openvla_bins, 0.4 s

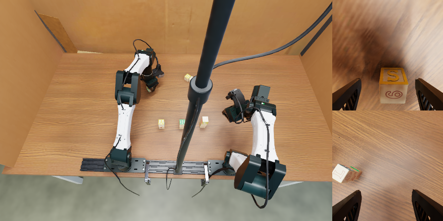R 303 -1 877, -25 -3 97, 89 -40 22, 60. L -99 -146 1116, 2 49 87, 61 68 -40, 66. Camera 930, -1 -49 -87

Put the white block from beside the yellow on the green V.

128 128 128 128 128 128 156 128 128 128 129 129 128 160
